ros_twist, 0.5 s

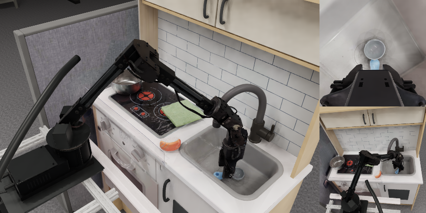R 314 -249 35, -1 1 -100, -59 -80 0, 35. Camera -184 -579 658, 51 63 -59, 78 -63 0

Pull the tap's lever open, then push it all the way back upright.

twist: {linear: {x: 0.038, y: -0.029, z: 0.078}, angular: {x: 0.18, y: -0.38, z: -0.52}}
gripper: {position: 0.036}
